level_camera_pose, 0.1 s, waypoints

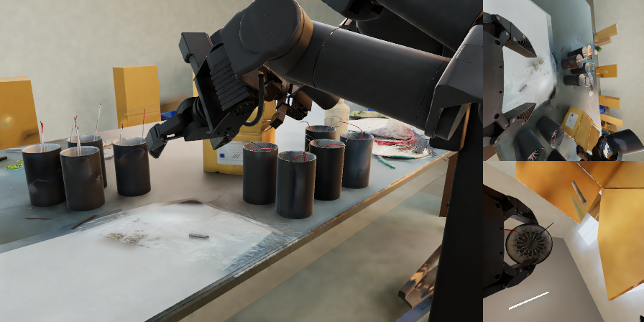R -17 94 1217, -85 -51 -14, 48 -64 -60, 88. L -110 211 702, -40 62 67, 86 1 51, 108. Camera 415, 0 31 95, 100 0 0
R496523554415449486548436440088 L473553426460562567586501551108

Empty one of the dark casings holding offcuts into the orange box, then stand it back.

R496522555416448485549437440048
